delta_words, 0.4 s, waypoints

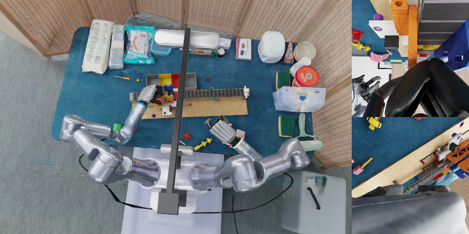R 181 1146 325, -26 75 61, -85 -47 23, 26, tips -11 100 117, -23 128 134, -28 81 85, -45 82 78, -63 85 73. L -52 1165 456, 87 50 3, -3 0 100, 9, tips -6 95 113, 14 112 143, 16 84 79, 34 89 74, 51 87 66. Camera 1304, 0 96 29, 100 0 0

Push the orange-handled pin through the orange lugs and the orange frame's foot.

R right 0 open 6t500500499i500500500 L left 24 up 13 away 3 cw 1 tipleft 1 open 16t501498504i500505502
